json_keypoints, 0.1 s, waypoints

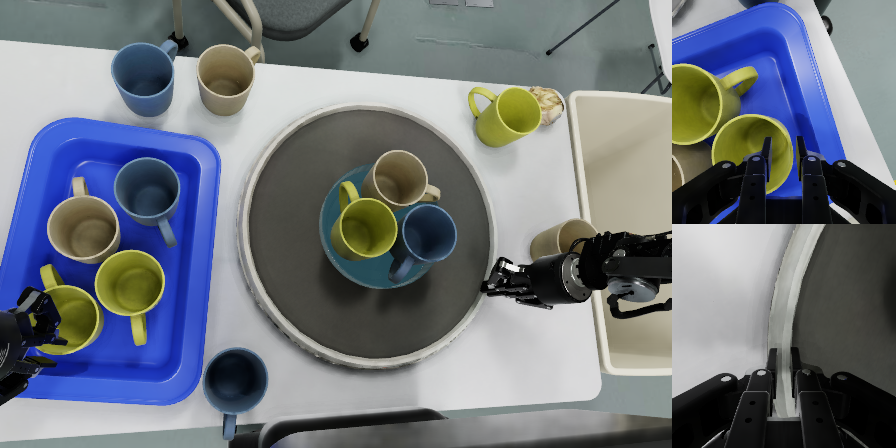R 240 -275 37, -1 27 -96, 44 87 24, 13. L 141 379 138, -4 -28 -96, -92 37 -7, 25. Camera 149 207 874, 21 -24 -95, 0 -97 24
{"right": {"points": [240.7, -307.5, 153.0, 232.3, -289.6, 33.5, 246.9, -260.8, 41.4]}, "left": {"points": [146.4, 413.2, 252.9, 120.2, 387.5, 136.5, 161.7, 370.7, 139.5]}}

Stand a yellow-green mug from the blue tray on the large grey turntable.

{"right": {"points": [240.7, -307.3, 153.1, 235.2, -283.8, 35.1, 244.0, -266.5, 39.8]}, "left": {"points": [148.1, 424.3, 249.7, 119.2, 402.2, 133.1, 161.5, 385.0, 134.8]}}
